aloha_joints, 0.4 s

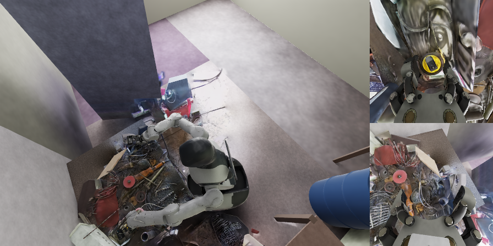R joints -18 -41 53 -109 -37 33 80, 562 -250 318, 80 10 -59, 12 -99 0, 121. L joints -12 -76 58 -34 -71 29 -37, 657 336 38, 35 19 -92, 48 -88 0, 59. Camera 208 313 1713, -7 -45 -89, -99 14 0
[-0.214, -1.325, 1.012, -0.588, -1.238, 0.506, -0.651, 0.49, -0.319, -0.716, 0.927, -1.898, -0.650, 0.569, 1.397, 1.00]

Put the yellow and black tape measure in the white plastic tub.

[-0.189, -1.343, 1.017, -0.544, -1.230, 0.496, -0.678, 0.60, -0.319, -0.716, 0.927, -1.898, -0.650, 0.569, 1.397, 1.00]
